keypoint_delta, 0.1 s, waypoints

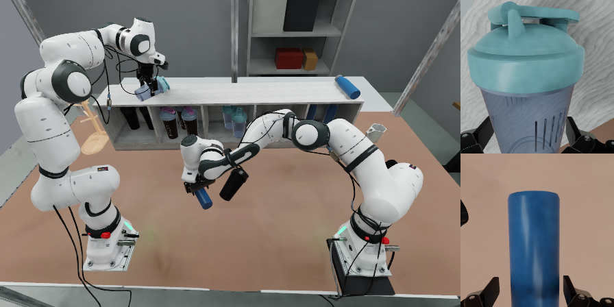R -164 941 681, 1 100 0, -86 1 -50, 79. L -453 599 1084, -21 98 0, 73 16 -67, 87. Camera 967, -1 70 71, 100 1 0

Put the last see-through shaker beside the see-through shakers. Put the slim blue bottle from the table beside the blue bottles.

R496505500495500495501499502 L498500496503502499496498504
